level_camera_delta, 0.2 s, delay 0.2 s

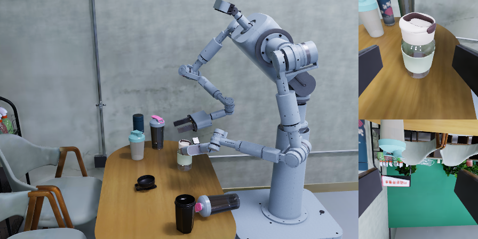R -6 770 1987, -95 23 -21, 22 3 -98, 88. L 59 829 1813, -31 42 85, 94 0 34, 88. Camera 985, 0 34 94, 100 0 0

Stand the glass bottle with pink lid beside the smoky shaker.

R596498449499457493500 L502501503500500500500
